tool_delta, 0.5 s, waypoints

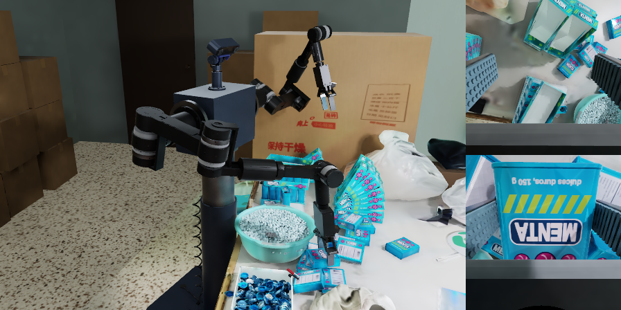R 331 818 1183, 13 99 3, 15 1 -99, 79. L 446 425 1771, 25 95 -16, 12 -20 -97, 84. Base. Camera 884, 0 34 94, 100 0 0

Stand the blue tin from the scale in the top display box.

R503499484500500500459 L500500500 B500500500
